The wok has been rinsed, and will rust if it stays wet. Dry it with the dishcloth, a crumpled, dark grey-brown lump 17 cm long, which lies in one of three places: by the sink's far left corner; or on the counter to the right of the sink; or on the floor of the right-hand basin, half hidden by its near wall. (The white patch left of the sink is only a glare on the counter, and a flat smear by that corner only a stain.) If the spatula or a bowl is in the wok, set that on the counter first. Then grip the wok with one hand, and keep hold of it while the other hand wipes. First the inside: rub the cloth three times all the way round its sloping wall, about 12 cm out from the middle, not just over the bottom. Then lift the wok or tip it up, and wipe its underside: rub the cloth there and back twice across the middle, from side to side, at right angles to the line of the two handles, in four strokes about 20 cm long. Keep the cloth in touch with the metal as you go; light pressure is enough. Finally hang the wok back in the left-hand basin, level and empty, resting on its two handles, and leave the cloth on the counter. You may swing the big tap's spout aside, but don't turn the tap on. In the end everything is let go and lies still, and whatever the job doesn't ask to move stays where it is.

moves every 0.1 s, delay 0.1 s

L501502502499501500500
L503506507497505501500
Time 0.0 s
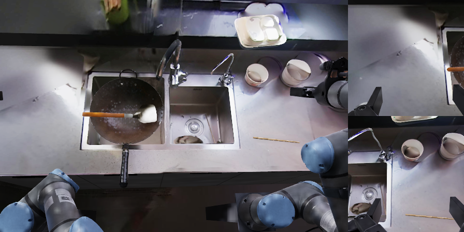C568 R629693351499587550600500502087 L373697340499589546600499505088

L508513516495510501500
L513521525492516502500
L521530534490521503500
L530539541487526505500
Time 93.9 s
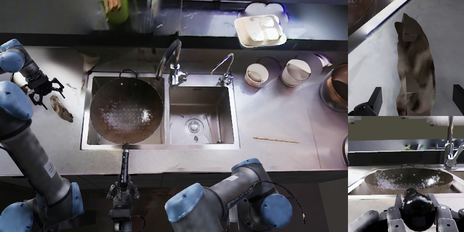C568 R473786292497499600600500503037 L388798374543574448423500436088

L501500500500500500460
L501500500500500500460
L500500500500500500460
L500500500500500500460
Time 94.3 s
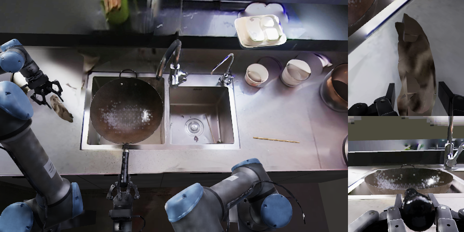C568 R473786292497499600600500503037 L388798374543574448423500436046

L500500500500500500460
L500500500500500500460
L500500500500500500460
L500500500500500500460
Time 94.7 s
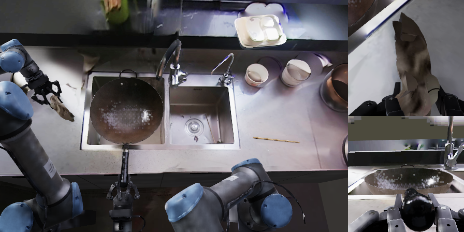C568 R473786292497499600600500503037 L388798374543574448423500436042

hold
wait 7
L500496500505500504490
L499493501510500508490
L499489501514500512490
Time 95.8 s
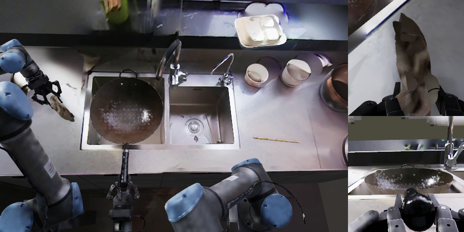C568 R473786292497499600600500503037 L388797374540578452423500436042

L498489502515500512490
L499489501514500512490
L499489501514500511490
L499489501514500512490
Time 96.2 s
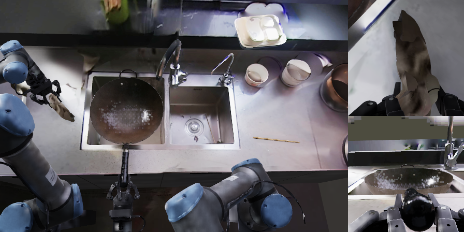C568 R473786292497499600600500503037 L388794374527590467423500436042

L499488502514500512490
L499492501509500508490
L499496501504500503490
hold
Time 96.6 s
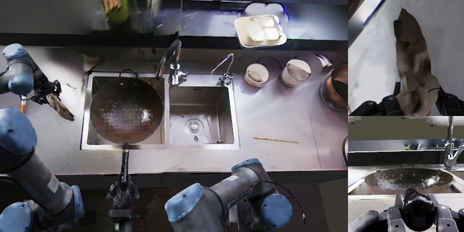C568 R473786292497499600600500503037 L387791375518596478423500436042

hold
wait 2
L504498498500498499490
L518496493499493498490
L537494485497485495490
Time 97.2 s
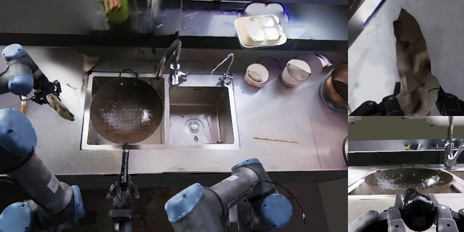C568 R473786292497499600600500503037 L389790374519596479425501434042

L553492477495479493490
L561490472493475492490
L563488470491475492490
L559488471490477492490
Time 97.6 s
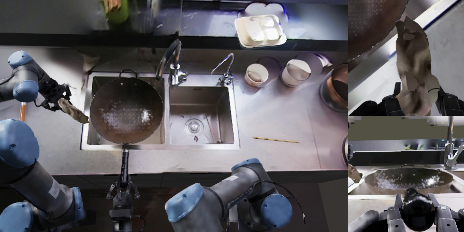C568 R473786292497499600600500503037 L409787365534592479447500415042

L548489475491481493490
L531492483494487496490
L515496492497494498490
L504499498
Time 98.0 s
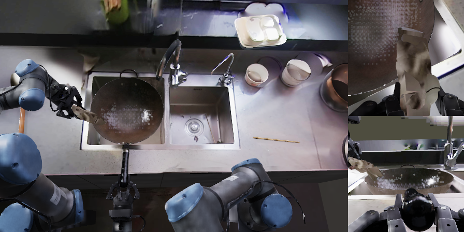C568 R473786292497499600600500503037 L421784358543588479463495407042

hold
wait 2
L502501500
L506502501499498501490
L511504502499495501490
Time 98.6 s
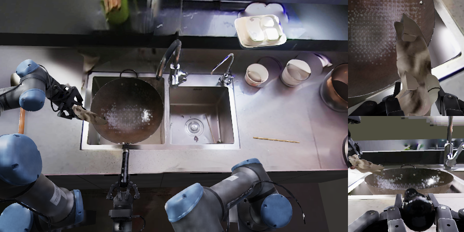C568 R473786292497499600600500503037 L422784358543587478464495407042

L517506502497491502490
L522508502496489502490
L527510502495486503490
L531511502495485503490
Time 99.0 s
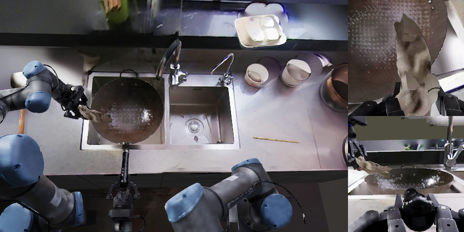C568 R473786292497499600600500503037 L429787360544588480476490403042

L535512500494483502490
L538512499493482502490
L540512497493481502490
L541511496492481502490
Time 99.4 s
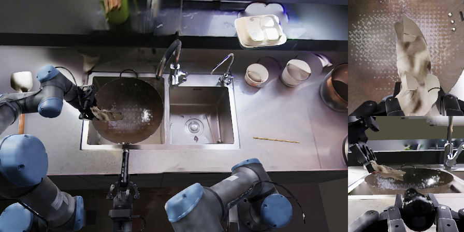C568 R473786292497499600600500503037 L442791360545588483498482402042

L542511494492481501490
L542510493492481501490
L541510491492482501490
L538509490492483501490
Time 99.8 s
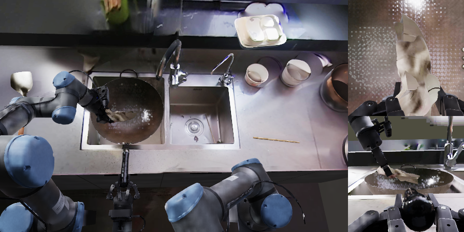C568 R473786292497499600600500503037 L457794358547587486522473406042

L535508489492485500490
L532506488493486500490
L528505489494488500490
L523505490495490500490
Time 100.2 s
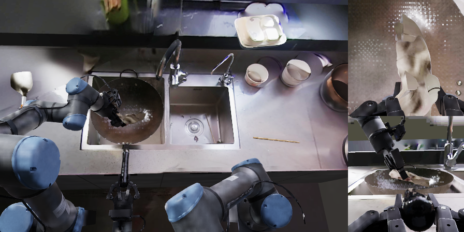C568 R473786292497499600600500503037 L469797354549586487538465414042

L517504493496493500490
L510502495497496500490
L504501498
hold
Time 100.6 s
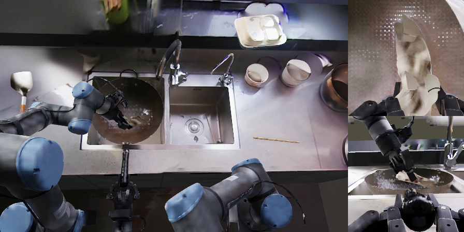C568 R473786292497499600600500503037 L474797352550585487543462418042

hold
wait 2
L499500493496502502490
L497500487492504504490
L496499483489505505490
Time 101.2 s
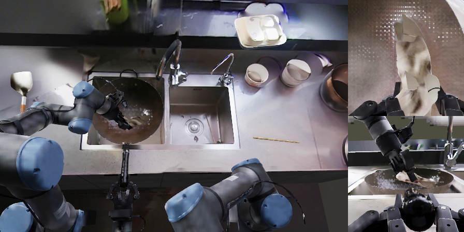C568 R473786292497499600600500503037 L473798350548586482543459419042

L496498488492504504490
L496498488491504507490
L494499486490505510490
L494499487490504510490
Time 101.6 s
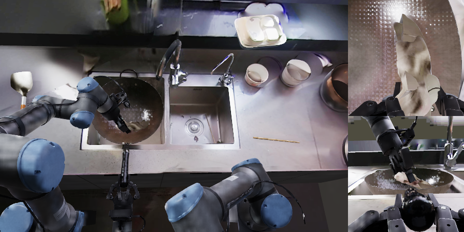C568 R473786292497499600600500503037 L472797345540586469542453422042

L492497488490504511490
L491494490490503512490
L491493491491504512490
L489493491491503513490
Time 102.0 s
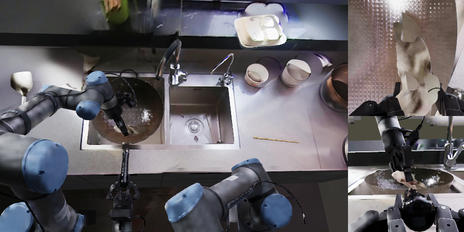C568 R473786292497499600600500503037 L469795341526586457546450427042

L487492490490503516490
L485490490488502520490
L485489491488501521490
L487490493489500521490
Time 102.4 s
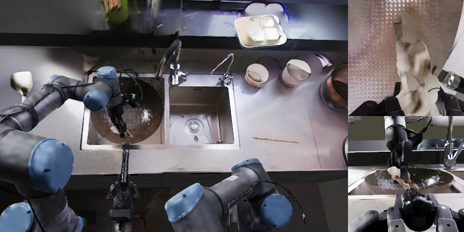C568 R473786292497499600600500503037 L464792338506583444554451432042

L488490494491500521490
L489492494492499521490
L489491495493498521490
L490493496494496521490
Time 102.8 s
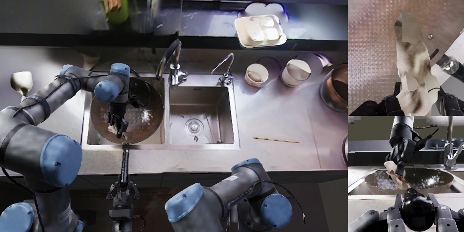C568 R473786292497499600600500503037 L460789336485575436567460438042

L491493498496495522490
L493496499499495518490
L495497499501495513490
L496498499502496509490
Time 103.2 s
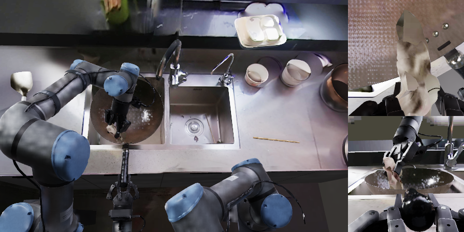C568 R473786292497499600600500503037 L457787335473569433578475443042

L497498499501496509490
L497499500501497508490
L497500500502496509490
L497500501503495510490
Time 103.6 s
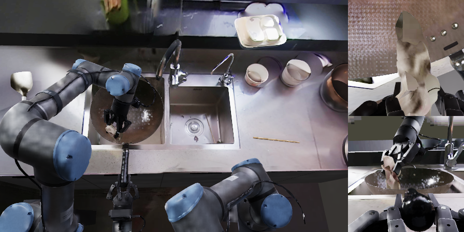C568 R473786292497499600600500503037 L456786335470567432583484447042

L497500501504495511490
L497500501503496509490
L497501501503496508490
L498501501503496508490
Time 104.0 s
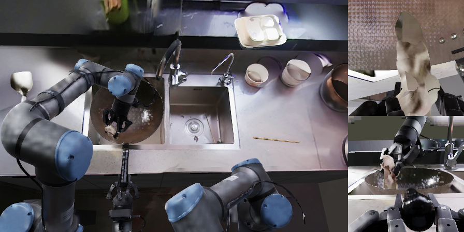C568 R473786292497499600600500503037 L455786335465566433587497451042

L498502501504495509490
L498501501503496507490
L498501501502498504490
hold
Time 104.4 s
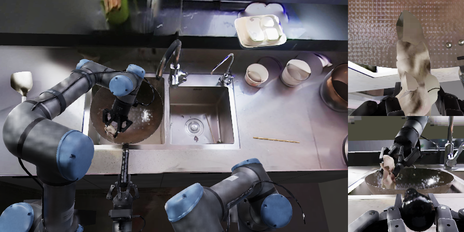C568 R472786292497499600600500503037 L455786336463566434590506456042

hold
hold
hold
L499502500502498503490
L499503501505495506490
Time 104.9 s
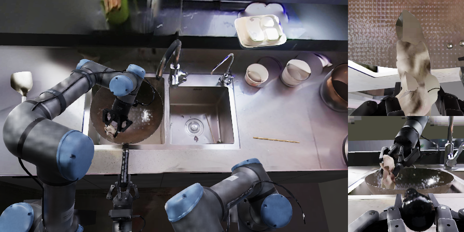C568 R472786292497499600600500503037 L455787336463566435589507456042

L498504501506493508490
L498503501507493508490
L497505504509491510490
L497507507512489512490
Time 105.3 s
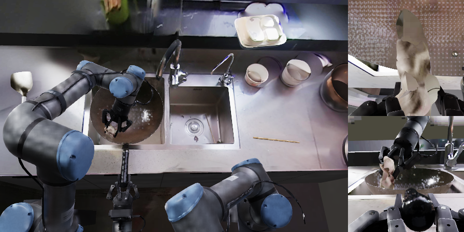C568 R472786292497499600600500503037 L454788337462568437592520465042

L496509510514488512490
L496510511515489510490
L497507509511492507490
L498507510510493505490
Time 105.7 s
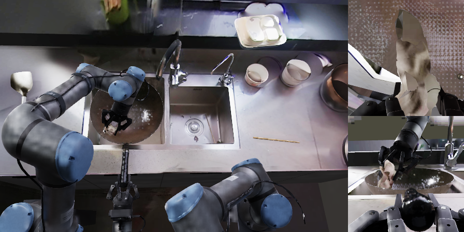C568 R472786292497499600600500503037 L453792340460573444591537483042

L498507512511494504490
L497510515513493504490
L497507516513494503490
L498507516512495502490
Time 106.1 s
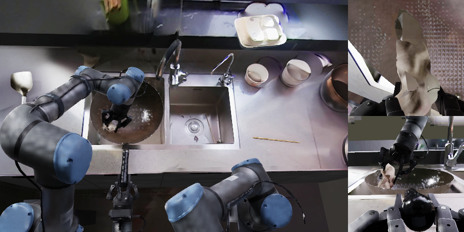C568 R472786292497499600600500503037 L452795345461578451590543495042

L498506516512496501490
L499506514511496501490
L500505515510497500490
L501505516510498500490
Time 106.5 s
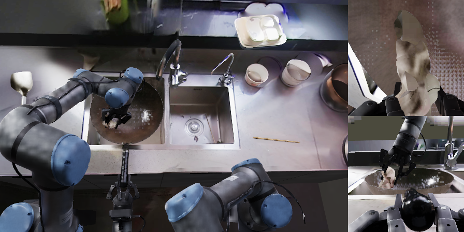C568 R473786292497499600600500503037 L452798350462584460590544506042

L501505517510499499490
L501505517510498499490
L501504515509499499490
L502504515509500499490
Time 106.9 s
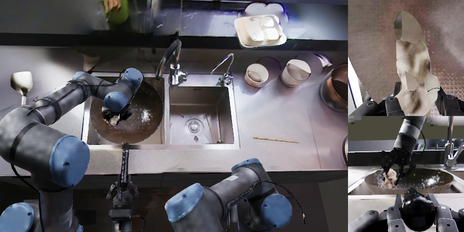C568 R473786292497499600600500503037 L453800355464588470590542512042

L503504515508501498490
L505504516508502497490
L505504517508502497490
L505504516509502498490
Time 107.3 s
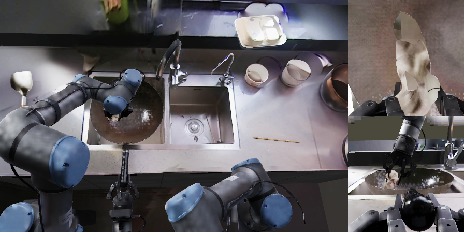C568 R473786292497499600600500503037 L454802361466592479592538514042

L504502511506501498490
L505503510506503498490
L506503512506505497490
L508504515508507496490
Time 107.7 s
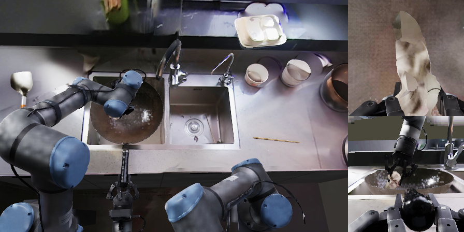C568 R473786292497499600600500503037 L456803365468594488593534514042

L509504515507507496490
L507503511505505497490
L508503510505507496490
L509504509505509495490
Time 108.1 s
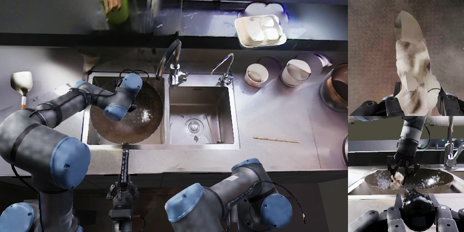C568 R473786292497499600600500503037 L459805370471596497595529510042

L512505511506511494490
L510502509505508496490
L511502507504510495490
L512503506504512494490
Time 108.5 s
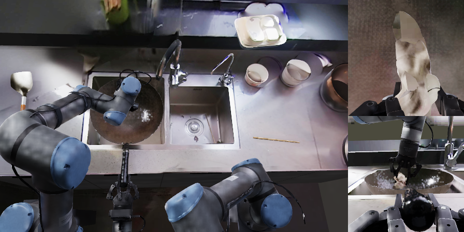C568 R473786292497499600600500503037 L462806373477597507597523500042

L513504506504513493490
L513502505503514493490
L514502504502517492490
L511501503501514494490
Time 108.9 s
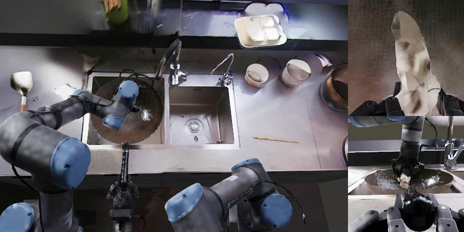C568 R473786292497499600600500503037 L468807374488598513597514482042

L512500501500514493490
L513498499499515493490
L511498499500513494490
L510498498499513494490
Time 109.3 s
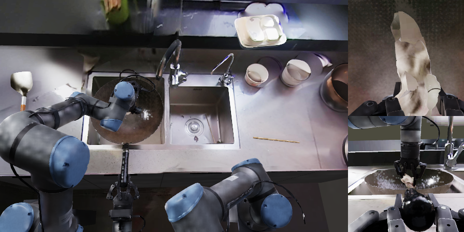C568 R473786292497499600600500503037 L472808374499599514593506464042

L511498495498515493490
L510498496498514494490
L509497494498514495490
L508496492497515495490
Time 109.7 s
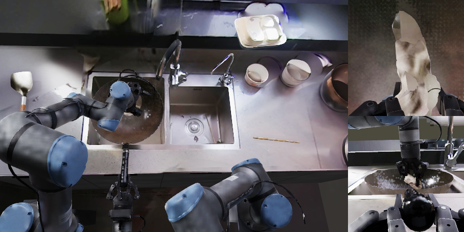C568 R473786292497499600600500503037 L475808372507599511587499450042

L508496492496513495490
L506497491496512495490
L506497490495513495490
L505496490496514495490
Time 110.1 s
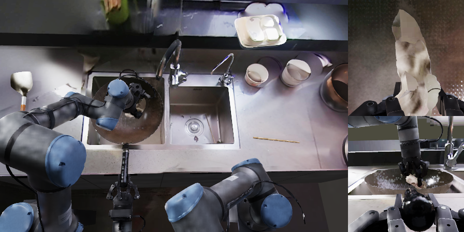C568 R473786292497499600600500503037 L478807368515599503576491436042

L504496488495513496490
L502495488494512497490
L502495485493513497490
L501494487493512497490
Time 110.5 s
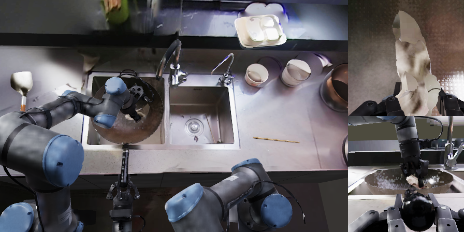C568 R473786292497499600600500503037 L479806363519598493564482426042

L500494486493511497490
L498494486492511498490
L498494489494508498490
L497494490494507499490
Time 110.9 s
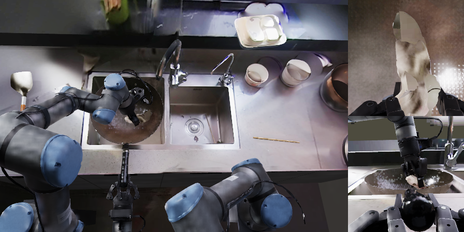C568 R473786292497499600600500503037 L479805357520596481553473420042

L496493489493506500490
L495493486492508501490
L495493487492507500490
L494493488492507501490
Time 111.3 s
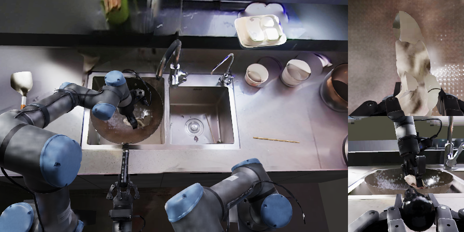C568 R473786292497499600600500503037 L477804352517594470546465418042

L493492488492505502490
L492493488492505503490
L493494488492504503490
L494494491493504503490
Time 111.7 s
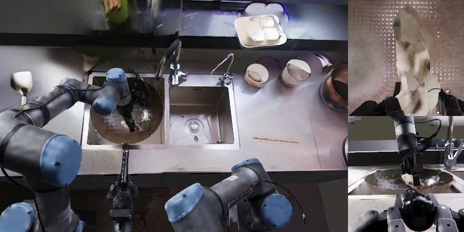C568 R473786292497499600600500503037 L475801348512591459543458420042

L494495491494503503490
L494495492495503503490
L494495493495502504490
L495496494495502504490
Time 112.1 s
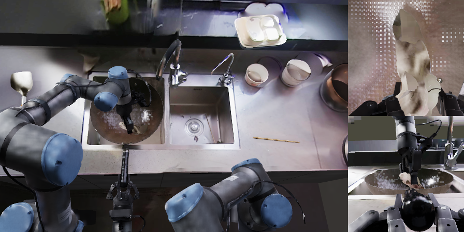C568 R473786292497499600600500503037 L472799345507588453542454421042

L495496495496501503490
L496497495496501502490
L496497496497501502490
L497497497497501502490
